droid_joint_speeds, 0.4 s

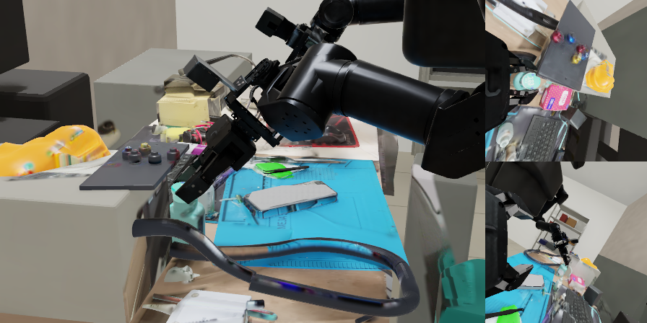R joints 23 -37 -8 -107 -43 53 83, 232 -204 224, 0 100 0, 50 0 -86, 93. L joints 23 11 -18 -123 39 37 57, 349 180 112, 66 27 -71, 37 -93 0, 37. Camera 56 1077 524, 21 -91 -37, -98 -22 0

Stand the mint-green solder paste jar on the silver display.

[0.00, 0.00, 0.00, 0.00, 0.00, 0.00, 0.00, 0.11, 0.03, 0.13, -0.10, -0.18, 0.14, 0.06, 0.13, 0.76]
